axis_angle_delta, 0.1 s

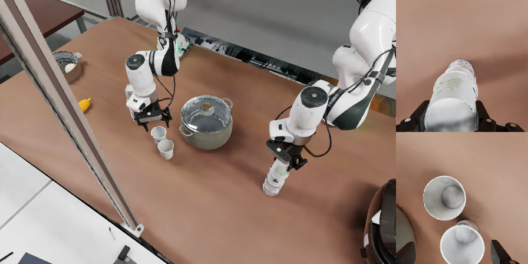R 611 -131 142, 0 13 -99, 65 -75 -10, 89. L 538 413 220, -1 1 -100, -33 -95 -1, 56. Camera 1142 422 1090, -51 -33 -80, -53 85 -1

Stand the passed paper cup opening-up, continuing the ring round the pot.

right position: -2.7 -0.8 5.0; rotation: 0.95 0.26 -0.15 13.3; gripper: 8.9
left position: -1.0 -3.7 7.5; rotation: -1.00 -0.08 0.00 7.0; gripper: 1.6
